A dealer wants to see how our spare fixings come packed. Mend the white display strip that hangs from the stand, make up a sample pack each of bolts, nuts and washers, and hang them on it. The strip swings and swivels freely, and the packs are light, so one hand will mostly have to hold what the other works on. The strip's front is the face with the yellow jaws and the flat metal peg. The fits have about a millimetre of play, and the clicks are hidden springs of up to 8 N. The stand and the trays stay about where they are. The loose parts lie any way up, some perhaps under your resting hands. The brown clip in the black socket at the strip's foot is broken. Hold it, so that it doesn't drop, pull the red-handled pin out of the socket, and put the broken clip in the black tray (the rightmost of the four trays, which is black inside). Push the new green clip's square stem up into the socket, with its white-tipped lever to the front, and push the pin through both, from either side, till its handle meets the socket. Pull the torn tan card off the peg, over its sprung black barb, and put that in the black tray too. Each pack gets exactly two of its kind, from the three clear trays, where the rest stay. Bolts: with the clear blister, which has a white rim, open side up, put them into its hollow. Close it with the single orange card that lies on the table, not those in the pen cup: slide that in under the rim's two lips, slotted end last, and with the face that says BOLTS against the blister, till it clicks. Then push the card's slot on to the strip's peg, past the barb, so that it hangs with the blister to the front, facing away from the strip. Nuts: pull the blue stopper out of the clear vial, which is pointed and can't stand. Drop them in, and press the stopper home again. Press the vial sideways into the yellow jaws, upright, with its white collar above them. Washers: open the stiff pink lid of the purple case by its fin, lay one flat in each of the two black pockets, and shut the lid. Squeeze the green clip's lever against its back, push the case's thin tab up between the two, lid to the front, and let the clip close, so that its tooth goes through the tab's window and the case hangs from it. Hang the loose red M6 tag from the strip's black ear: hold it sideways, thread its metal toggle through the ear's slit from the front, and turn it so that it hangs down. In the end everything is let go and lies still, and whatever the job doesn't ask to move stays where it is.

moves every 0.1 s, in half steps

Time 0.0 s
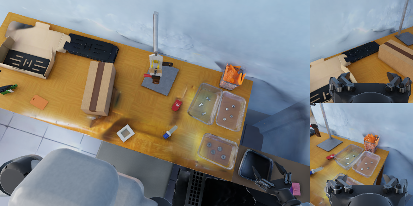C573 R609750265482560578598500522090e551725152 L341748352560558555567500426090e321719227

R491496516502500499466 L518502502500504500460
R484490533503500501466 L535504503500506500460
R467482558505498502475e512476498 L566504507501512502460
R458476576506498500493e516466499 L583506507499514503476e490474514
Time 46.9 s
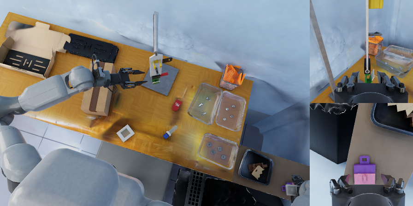C573 R668812238527596499503500600080e584697186 L491763361587544524526501404045e346735307

R511540496 Le493474511
R508530497
R504518501
R502510499
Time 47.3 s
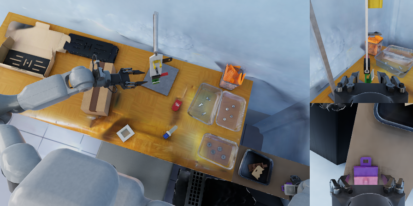C573 R670818237527596498502501600080e586697191 L491764361587544524526502404046e345732308

R503504501
Le498486505
Le498486505
hold
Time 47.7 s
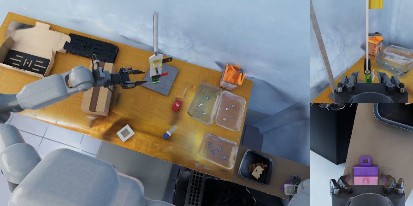C573 R670818237527596498502501600080e586697191 L491763361587544524526502404046e345730309

hold
hold
hold
R500500500501500497460
R500500500501500497460
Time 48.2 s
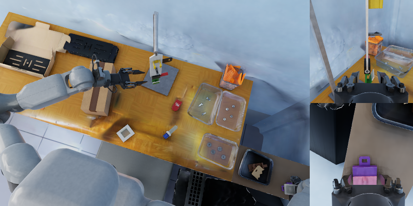C573 R670818238528596499503500600064e586697191 L491763361587544524526502404046e345730309

R497500497500498500460
R499500496498500501460
R499500496498500501460
R499500498500500500460
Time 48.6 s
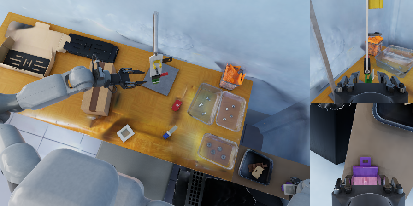C573 R670818238528596499503500600058e586697190 L491763361587544524526502404046e345730309

R499480498
R499460498
R488434508503502503490
R472420518506504506490
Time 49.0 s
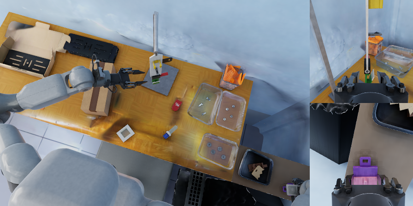C573 R667810238526597498503501600058e584697186 L491763361587544524526502404046e345730309

R434426542515506512490
R401438555519510517490
R384448561519510519490
R384450561519510519490
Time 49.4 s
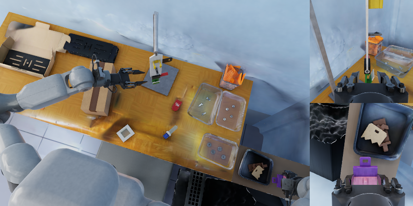C573 R647799248513599508511491599058e579696176 L491763361587544524526502404046e345730309

R382454557520510521490
R382454557520510521490
R384454555519510519490
R382452557519508519490
